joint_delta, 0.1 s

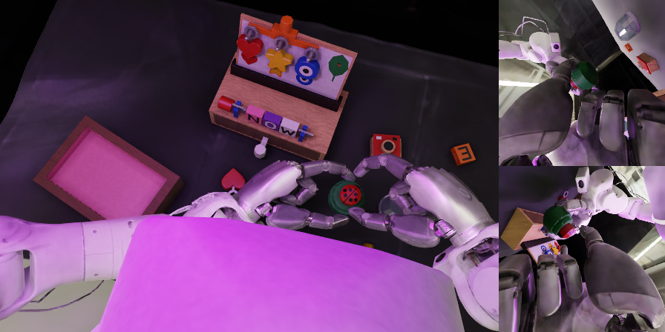R joints 121 -64 -68 123 -58 -37 9, 342 -107 174, -1 77 -64, -100 -1 0, 46, tips -53 -68 201, -50 -125 200, -26 -77 97, -6 -78 92, 12 -86 82. L joints 39 -34 4 93 -69 -41 18, 340 -92 121, 0 -99 -15, 100 0 -1, 52, tips -52 67 197, -52 133 198, -27 81 94, -5 83 90, 13 89 80. Camera 174 24 794, 27 6 -96, 21 -98 0

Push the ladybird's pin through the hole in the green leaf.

R489512504497500490494501 L500500500500500500500455t500500500m500500500
